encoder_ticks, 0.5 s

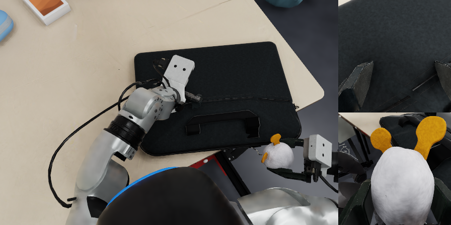R joints 58 -63 -7 16 65 -54 74, 74 -277 61, 61 68 -40, 75 -67 1, 54. L joints -85 -10 -51 47 -68 56 12, 308 -176 62, 31 -53 -79, -81 -59 7, 79. Camera 50 1 695, 33 -18 -93, -48 -88 0
2707,1329,1966,2229,2793,1434,2886,54,1076,1938,1468,2587,1277,2687,2183,79

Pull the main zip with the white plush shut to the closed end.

2693,1397,1924,2428,2927,1476,3017,40,1095,1943,1443,2589,1282,2721,2199,80
